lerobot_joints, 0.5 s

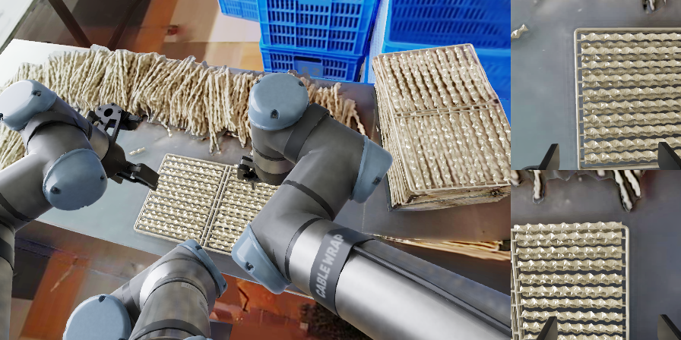R joints -25 -95 -116 -55 92 67, 327 88 124, 1 7 -100, -6 -100 -7, 87. L joints -41 -62 -140 -69 84 51, 291 393 124, 6 -7 -100, -5 -100 7, 88. Camera 73 0 757, 41 20 -89, 22 -97 -11
{"right_j1.pos": -25.2, "right_j2.pos": -95.5, "right_j3.pos": -115.6, "right_j4.pos": -55.0, "right_j5.pos": 91.6, "right_j6.pos": 67.5, "right_grip.pos": 99, "left_j1.pos": -41.2, "left_j2.pos": -61.8, "left_j3.pos": -140.5, "left_j4.pos": -68.7, "left_j5.pos": 84.4, "left_j6.pos": 51.4, "left_grip.pos": 100}

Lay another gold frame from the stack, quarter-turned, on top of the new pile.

{"right_j1.pos": -40.7, "right_j2.pos": -90.2, "right_j3.pos": -118.3, "right_j4.pos": -57.3, "right_j5.pos": 90.2, "right_j6.pos": 77.2, "right_grip.pos": 99, "left_j1.pos": -41.1, "left_j2.pos": -61.8, "left_j3.pos": -140.4, "left_j4.pos": -68.7, "left_j5.pos": 84.4, "left_j6.pos": 51.5, "left_grip.pos": 100}
